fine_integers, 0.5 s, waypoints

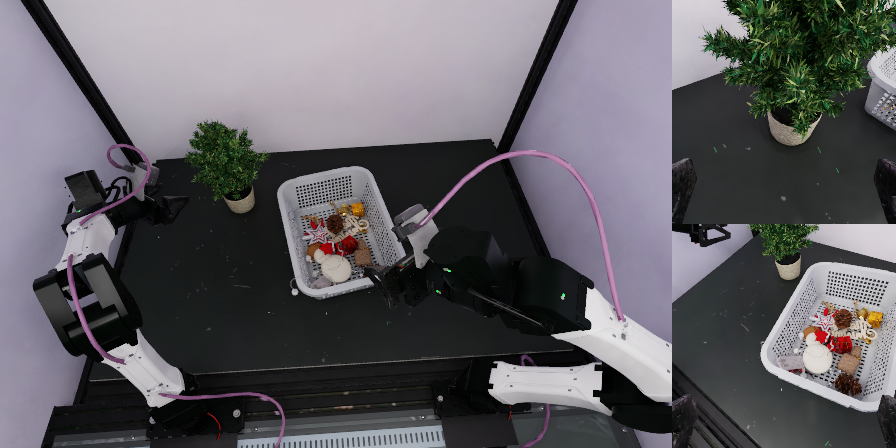R 159 -104 365, 64 55 -54, 58 -80 -12, 91. L 465 371 203, 71 -56 -44, -58 -81 8, 91. Camera -155 -9 927, 57 -1 -82, -6 -100 -3
15899,-10385,36502,-23543,-6802,-12239,9140,46535,37142,20300,22767,-6702,13792,9140

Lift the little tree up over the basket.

15899,-10386,36505,-23543,-6801,-12240,9140,47344,36626,22009,22254,-7110,14397,9140
